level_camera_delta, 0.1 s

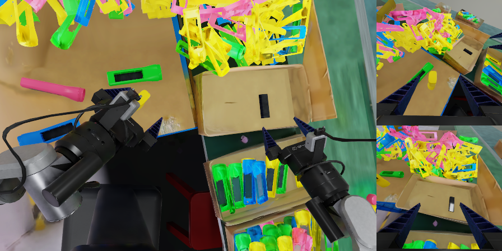R 463 685 15, -21 58 78, 96 -3 28, 103. L 72 663 60, 65 54 54, 71 -16 -69, 103. Camera 853, 27 96 2, 96 -27 0

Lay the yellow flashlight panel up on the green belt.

L485521483496501520500
